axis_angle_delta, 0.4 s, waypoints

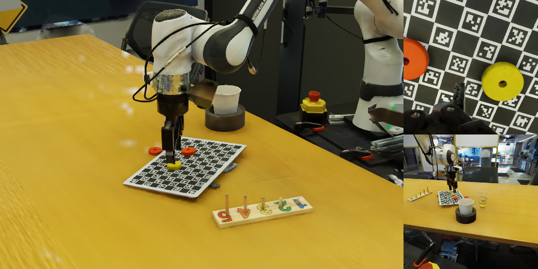R 689 89 49, 0 0 -100, 51 86 0, 68. Camera 1057 1198 614, -34 -85 -40, -93 37 0

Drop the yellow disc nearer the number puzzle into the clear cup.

position: -0.2 -0.1 -2.2; rotation: 0.89 0.40 -0.23 0.1; gripper: 6.8
